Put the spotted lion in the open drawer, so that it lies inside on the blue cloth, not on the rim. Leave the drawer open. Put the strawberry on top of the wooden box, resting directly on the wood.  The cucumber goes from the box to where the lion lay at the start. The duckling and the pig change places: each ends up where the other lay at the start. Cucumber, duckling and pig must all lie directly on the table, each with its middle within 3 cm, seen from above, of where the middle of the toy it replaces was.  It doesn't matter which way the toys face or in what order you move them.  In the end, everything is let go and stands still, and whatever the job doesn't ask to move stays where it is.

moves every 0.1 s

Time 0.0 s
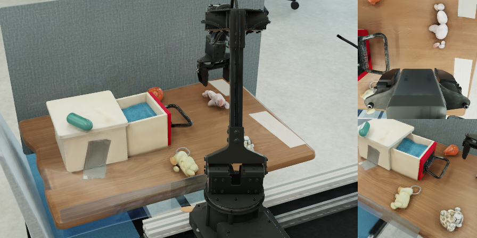C532 R522657533496600502410497456056

R499504494500506500500
R496509488499513499500
R495511482498517499500
R495510482499518499500
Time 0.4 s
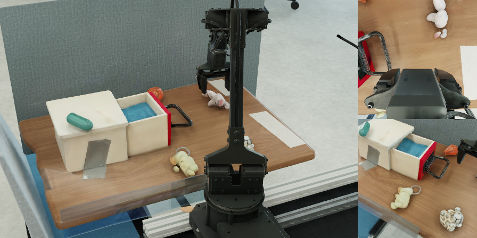C532 R522660528496600501404496474056

R494510481499518498500
R493510481499517498500
R494506488500510499500
R495505490500508499500
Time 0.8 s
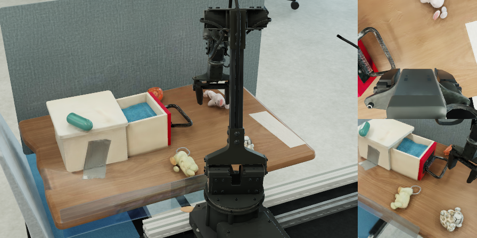C532 R520664522498600500400498494056

R496506490500511499500
R495507489499510499500
R496504493500507499500
R496504494500506499500
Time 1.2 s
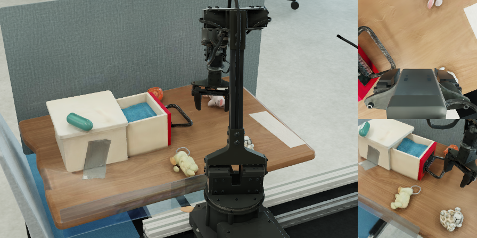C532 R520666518498600500400498507056

R496504494500506499500
R496504493499506499500
R497504494499506499500
R497504494500505499500
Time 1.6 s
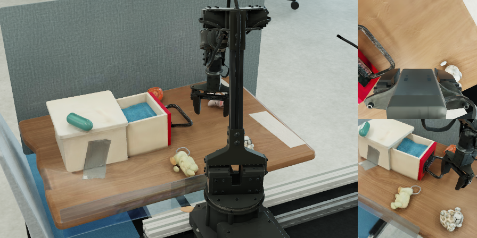C532 R519667516499600499401499516056

R497502496
R497500499
R497500500
R497501500
R498501500
R498500501
R498500501
R498501500
R498501500
R498501500
R498500501
R498501500
R498501500
R498500500
R498501500
R498501500
R498500501
R498501500
R498501500
R498501500
R498500500
R498501500
R498501500
R498500500
R498501500
R505501495
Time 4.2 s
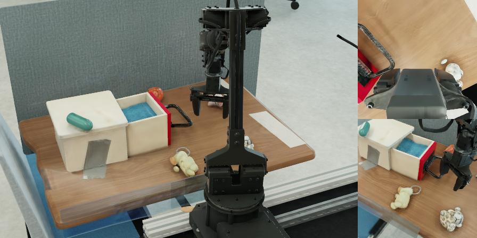C532 R519668515499600499401500517056

R512501490
R522502483
R529503481501503499500
R531503480500504500500
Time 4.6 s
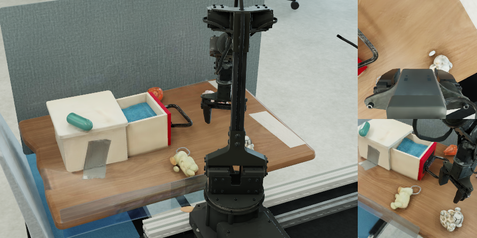C532 R525669509500600499401500517056

R529509481
R526514483501503500500
R521514485500503500500
R512516492499503500500
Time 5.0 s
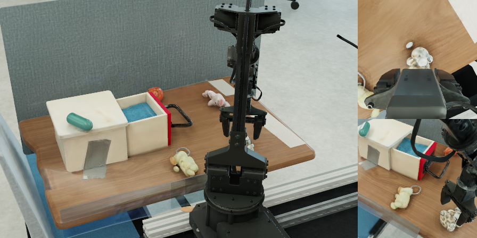C532 R535673502501600500401501517056

R505518498
R501517499
R500516497
R499513498
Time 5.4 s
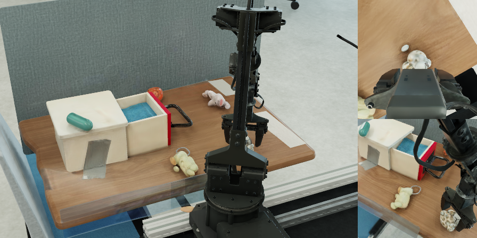C532 R536678502501600501402501518056

R500511499
R500511499
R499511499
R499511498
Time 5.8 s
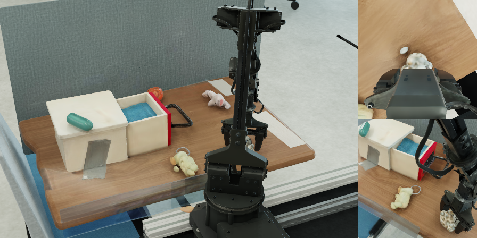C532 R536681502501600501402501518056

R499509498
R499506498499501500494
R499503499500501500494
R500502499500501500488
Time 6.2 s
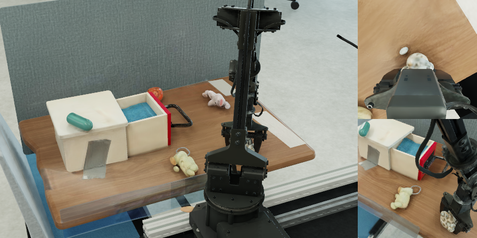C532 R536683502501600501402501518049

R499502500499501500488
R499502499499501500488
R500502500500501500488
R500502500499501500494
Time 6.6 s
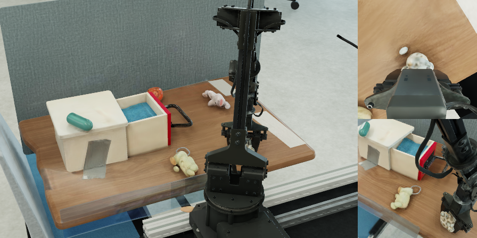C532 R536683502501600501402501518043

R499502500499501500494
R500502500500501500494
R499502500500501500504
R499502499
R499502499
R499502500
R499502500
R499502499
R499502499
R499502500
R499502500
R499502500
R499502499
R499502499
R499502499
R499502499
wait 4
R499492500
R500482500
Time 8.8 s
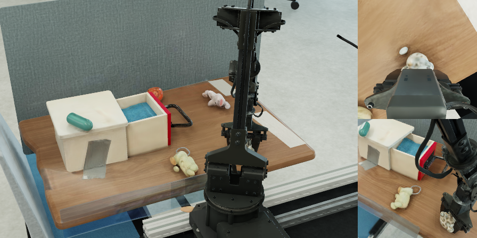C532 R536682501501600500402501518043

R487470503499504500500
R475460509501507500500
R461458513503507500500
R451460514503507499500
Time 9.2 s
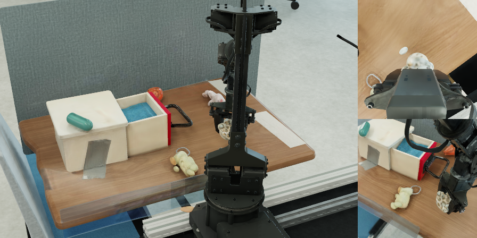C532 R526669503499600497406500534043

R453468513503504499500
R458475511503502500500
R464479508501503500500
R474484506
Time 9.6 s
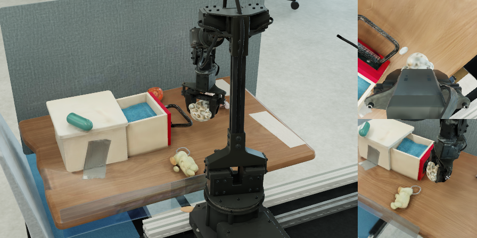C532 R512661506499600498409500541043

R473485507501501499500
R469485507501505499500
R463484508501504500500
R472489504
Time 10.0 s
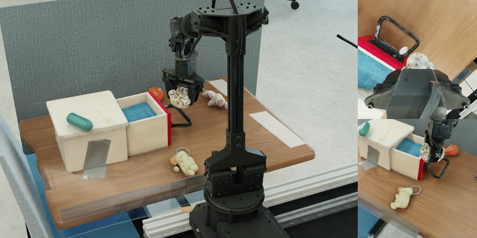C532 R501655509499600500412499548043

R471494505500501499500
R467495506500505499500
R461494507500504499500
R471496504
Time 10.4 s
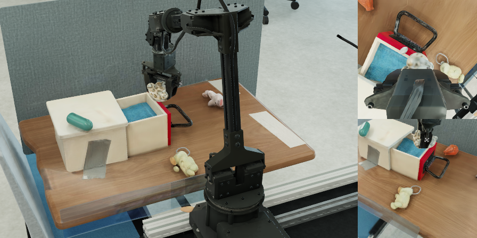C532 R489652512499600500416499555043

R472506504500502500500
R472514505500505500500
R471517505500504499500
R480511502
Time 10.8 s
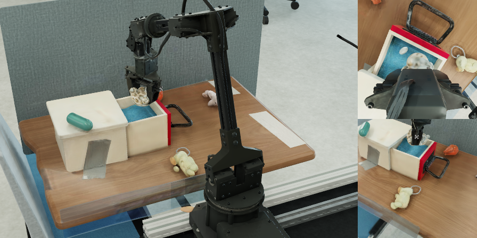C532 R481656513499600499420500561043

R489513500500500499500
R494514502501502500500
R496516502501502500500
R496514500500502499500
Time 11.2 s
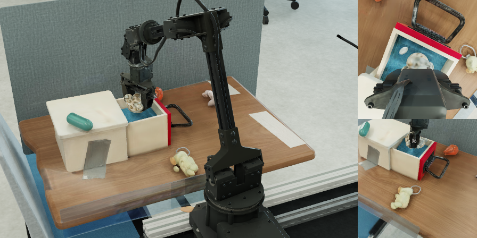C532 R478662514499600500422499563043

R497511499
R497507499
R498506500
R499507500
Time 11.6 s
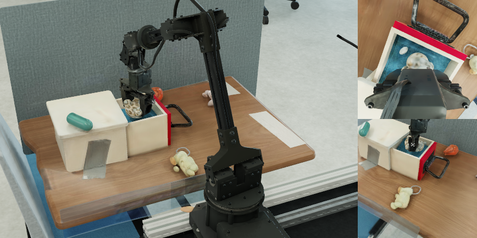C532 R477665514499600500423500564043

R500507499
R499508499
R499506500
R499504499
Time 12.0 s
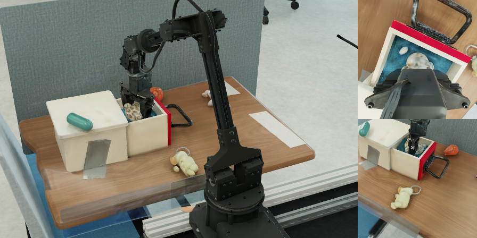C532 R477667514499600500423500564043

hold
hold
hold
hold
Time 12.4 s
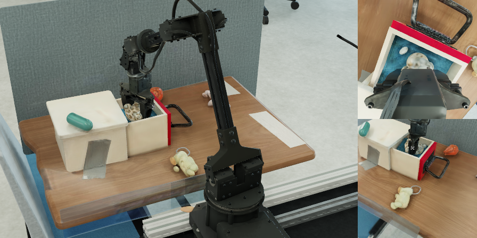C532 R477668514499600500423500564043

hold
hold
hold
hold
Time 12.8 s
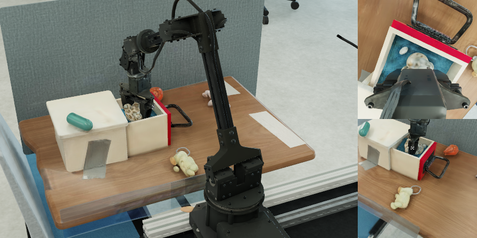C532 R477668514500600500423500563043

hold
R500500500500501500514
R500500500500501500514
R500500500500500500509
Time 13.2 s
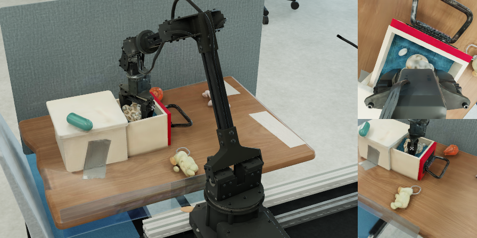C532 R477668514500600500423500564055

hold
hold
hold
R501490501
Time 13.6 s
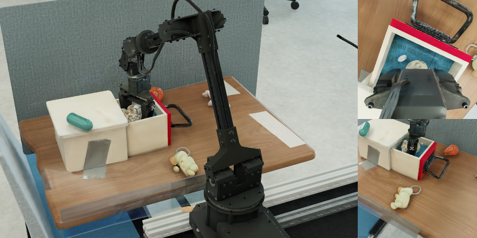C532 R477668514500600500423500564055

R501481500
R500475501501495501500
R499471502501489501500
R497471501501485501494
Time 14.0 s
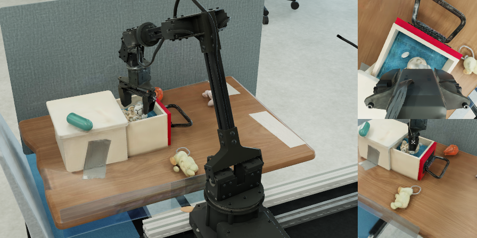C532 R477662513501600498417502556054

R496473500501482502494
R495475498501481502495
R493475497501481501500
R490476494501482501500
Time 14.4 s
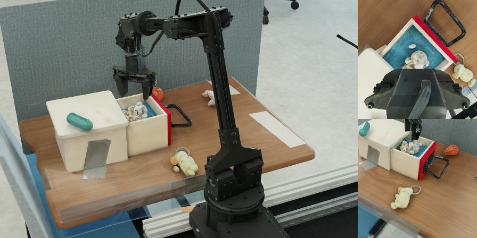C532 R476654512502600499405503531049

R488478492501481502500
R486480489501480502500
R484482488501481502500
R482486486500481502500
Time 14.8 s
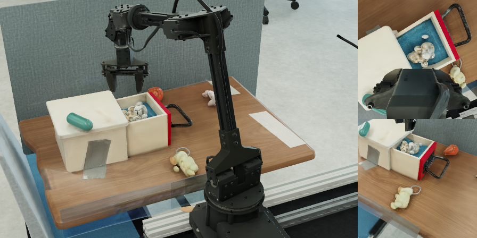C532 R472648508502600500400502504049

R482488485500481501500
R482491485500481501500
R481492484500480502500
R481494484500480502500
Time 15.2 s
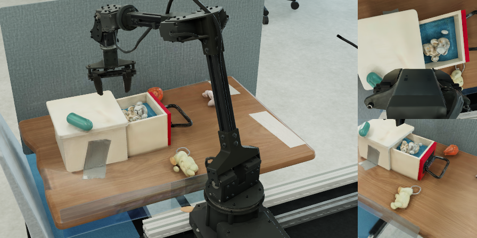C532 R466646503502600500403502476049

R482496484500480501500
R482498484500480501500
R482499484500481501500
R482501484500480501500
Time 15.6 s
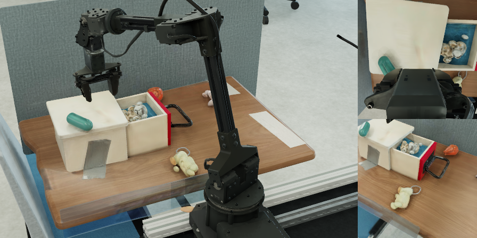C532 R460646497503600501413503450049

R482502484499481502500
R488500489499489502500
R490500492500490501500
R490502492500488501500
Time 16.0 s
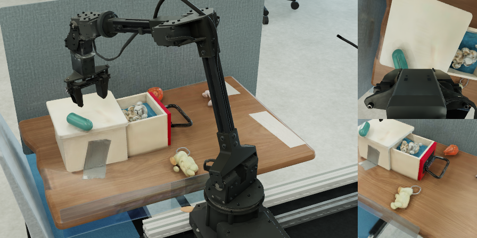C532 R455647493501600501424502435049

R490502491500489501500
R492501493500492501500
R494502495499494501500
R494503495499493501500
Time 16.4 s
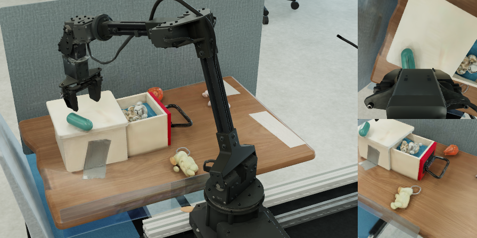C532 R453647491501600502432502427049

R493502494499493501500
R493502494499493500500
R494502494499494500500
R496501496499496501500
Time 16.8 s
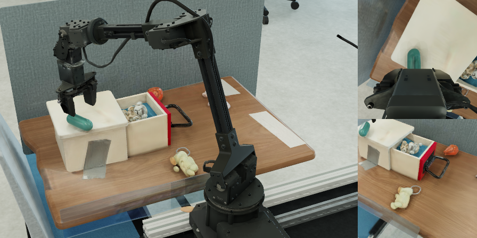C532 R451649489502600501438502421049

R498499498
R498498500
R499498500
hold
R499498500
R499498500
R498498499
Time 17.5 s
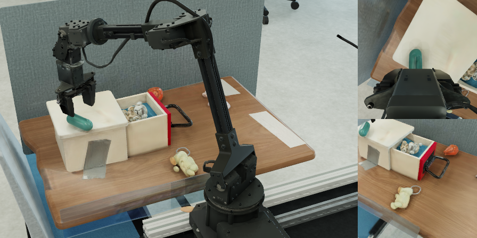C532 R451649489501600501439501421049

hold
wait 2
R499505499
R499511499
R501515498
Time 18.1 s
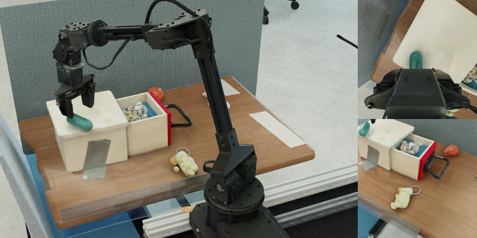C532 R450651489499600501439501421049

R501515498
R501513499
R500510498
R500507499
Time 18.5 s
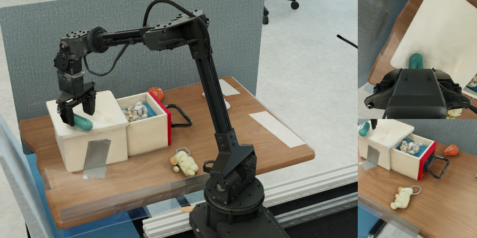C532 R450655489500600501439501421049

R501508499
R501508499
R501509499
R501508499
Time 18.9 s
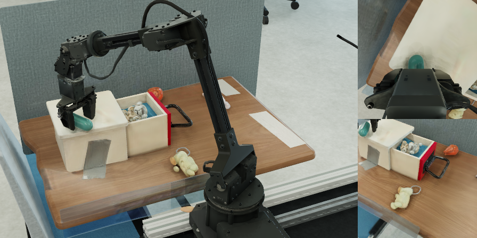C532 R450657489499600501439501421049

R501505499500500499494
R501503499500500499494
R500501499500500499488
R500502500500500499488
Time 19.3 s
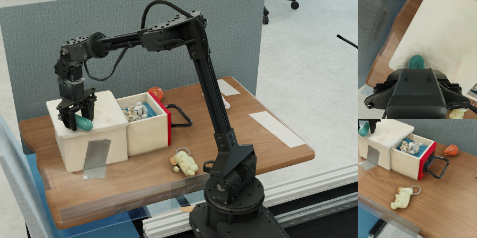C532 R450658489500600501440501420037

R500501499500500499488
R501501499500500499488
R501501500500500500488
R501501500500500500488
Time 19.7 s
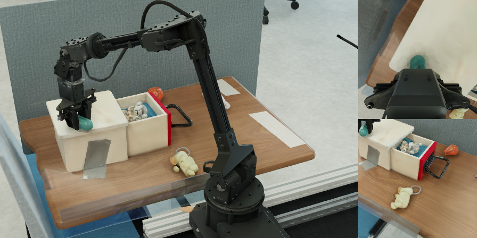C532 R450658489500600501440501420024

R501500500500500499488
R501501500500500499494
R501501500500500500494
R501500500500500500494
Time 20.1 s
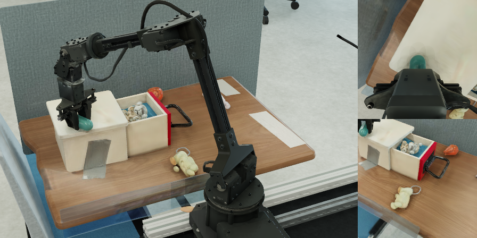C532 R450658489500600501440501420024

R501500500500501499504
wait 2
R501492500
R501483500
R510475502
R518471505
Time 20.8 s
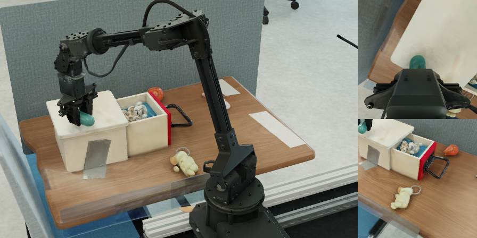C532 R452653488502600499440501420024

R529480507
R538492509
R542499510
R526498509
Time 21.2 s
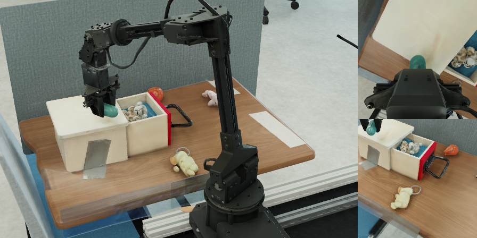C532 R464651490502600500441501419024

R526501508
R532505508
R539506508
R528503507
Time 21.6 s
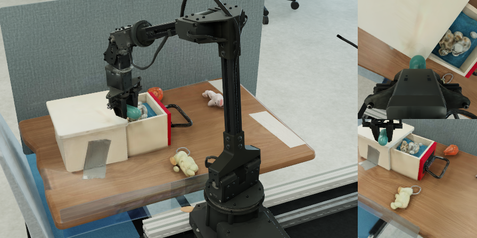C532 R476653492502600500441501419024

R528504507
R532507508
R538509508
R528506506500503501500
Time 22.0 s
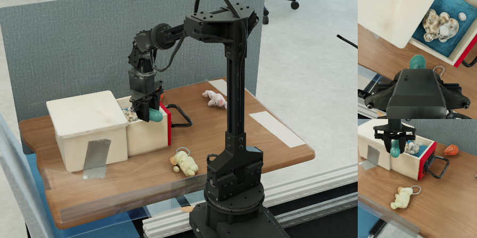C532 R487657494502600499442501419024

R527507506
R532509507
R538511507
R528507506500504500500
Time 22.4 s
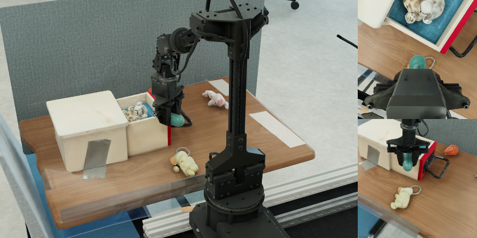C532 R497661496502600499442500419024

R528508506500504500500
R532511507
R538514507
R528509505500503500500
